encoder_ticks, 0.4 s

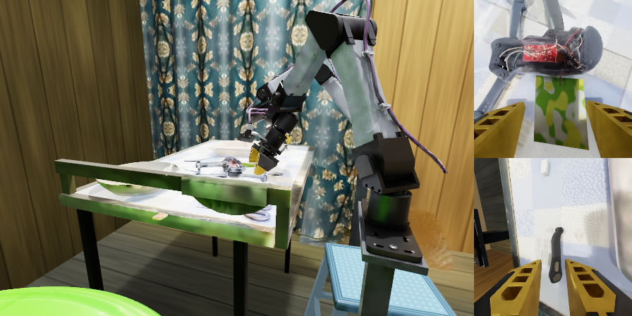R joints 0 130 99 -84 -12 -96, 328 -279 31, -42 21 -88, 91 9 -41, 29. L joints -48 118 75 -40 -35 -77, 331 81 16, 50 31 -81, 52 -86 -1, 81. Camera 77 784 227, 40 -89 -24, -91 -41 0
2043,3527,3170,1088,1913,961,29,1497,3391,2902,1596,1649,1173,81

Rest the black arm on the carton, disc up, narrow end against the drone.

2034,3549,3183,1082,1921,962,28,1490,3352,2930,1521,1647,1171,82
